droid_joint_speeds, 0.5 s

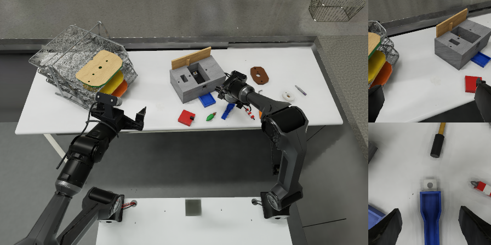R joints 24 115 -81 -26 50 72, 425 -189 69, 33 -23 -92, -55 -83 0, 61. L joints -18 44 -41 0 29 1, 252 207 291, 84 -27 -46, -32 -95 -3, 100. Camera -141 47 895, 49 -2 -87, -3 -100 1

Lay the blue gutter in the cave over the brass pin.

[-0.03, 0.10, 0.04, -0.06, -0.14, 0.06, 0.45, 0.00, 0.00, 0.00, 0.00, 0.00, 0.00, 0.00]
